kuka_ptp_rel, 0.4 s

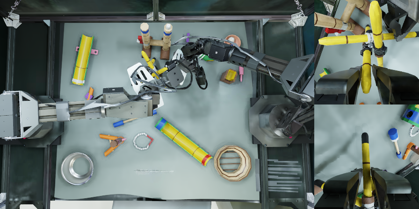R joints -36 18 17 51 49 133, 156 -19 76, -34 55 -76, -84 20 51, 13. L joints 5 20 -9 30 82 -29, 147 43 163, 49 6 -87, -75 -46 -46, 13. Camera 3 -2 854, 7 0 -100, 0 -100 0

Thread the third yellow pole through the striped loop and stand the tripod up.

R: PTP_REL {A1 0.11, A2 1.01, A3 0.41, A4 1.48, A5 -0.71, A6 -1.88}
R: GRIP(0.0)
L: PTP_REL {A1 0.28, A2 0.40, A3 0.56, A4 -0.58, A5 -0.62, A6 -0.42}
L: GRIP(0.0)
